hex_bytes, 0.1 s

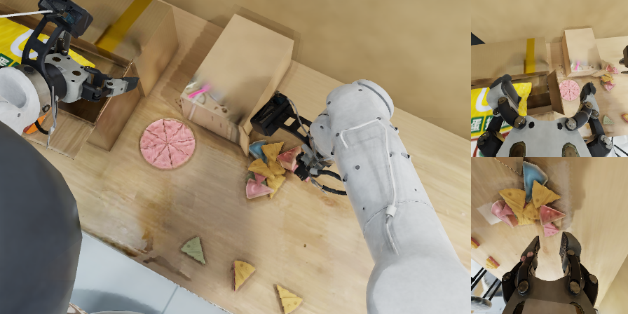R 131 921 354, -14 98 12, 66 0 75, 40. L -207 750 467, 48 56 68, 82 0 -58, 120. Camera 965, 0 93 37, 100 0 0

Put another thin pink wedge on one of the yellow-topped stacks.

7F280F8208097FE7CEA8E800800800800800800000
